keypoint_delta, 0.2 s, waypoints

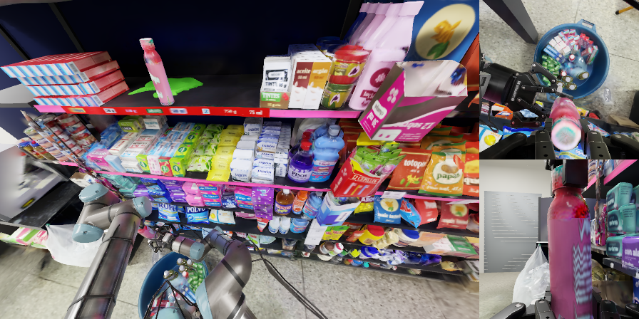R -573 877 327, -95 0 30, 30 0 95, 44. L -569 750 321, 0 100 1, -100 0 -4, 33. Camera 1773, -6 70 71, 100 8 0

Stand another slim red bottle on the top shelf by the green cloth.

R500498500512500536488501461 L501502480473497539523497541
